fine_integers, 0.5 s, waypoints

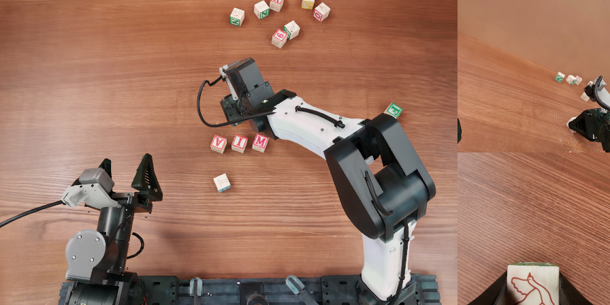R 439 19 23, 51 25 -82, 45 -89 0, 30. L 240 227 177, 99 -7 -9, -3 -92 39, 91. Camera 64 30 783, 30 1 -95, -1 -100 -2
43915,1874,2268,-27989,-6619,-8764,2959,24015,22744,17657,20795,3437,18787,9100

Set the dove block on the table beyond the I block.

43888,1853,2292,-28007,-6586,-8815,4622,24014,22740,17675,20780,3428,18800,9100
